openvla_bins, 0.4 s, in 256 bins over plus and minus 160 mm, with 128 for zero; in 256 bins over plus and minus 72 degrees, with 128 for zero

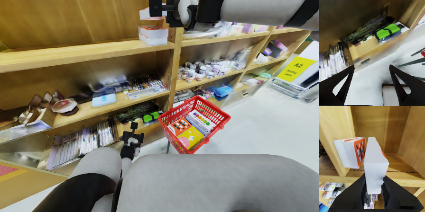R 36 -399 392, -37 -62 69, -2 -74 -67, 30. L -182 203 688, -12 -9 99, 98 14 13, 89. Base. Camera 138, 0 -70 -72

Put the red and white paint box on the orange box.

112 108 155 129 132 132 66 128 128 128 128 128 128 253 128 128 128
